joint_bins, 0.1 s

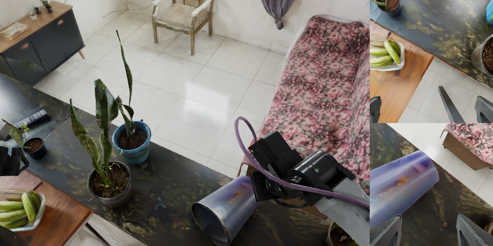R joints 36 72 79 -74 17 22, 243 -193 264, 48 -2 -88, 16 -98 10, 50. L joints 41 88 101 -82 18 36, 277 479 296, 46 -3 -89, 1 -100 4, 90. Camera -111 -2 894, 66 3 -75, 2 -100 -2

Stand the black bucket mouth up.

135 132 129 127 131 133 143 128 128 128 128 128 128 255
